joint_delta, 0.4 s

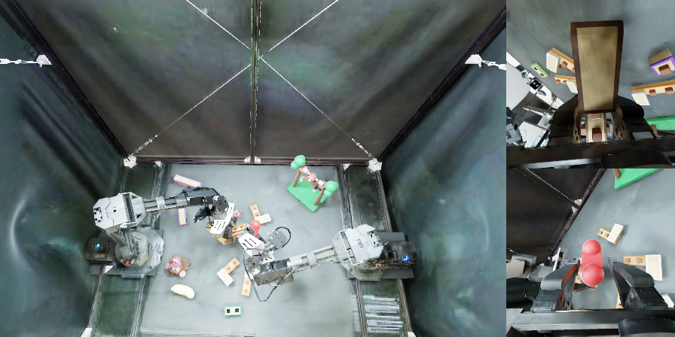R joints 15 23 -8 -51 89 163, 48 -6 180, 79 5 -61, -45 -63 -63, 49. L joints 23 7 20 -33 62 -129, 49 75 107, -41 -25 -87, 90 -28 -34, 31. Camera -223 8 1241, 45 -1 -89, 1 -100 2

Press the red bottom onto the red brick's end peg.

R506503484502517497502 L503501499500500500469
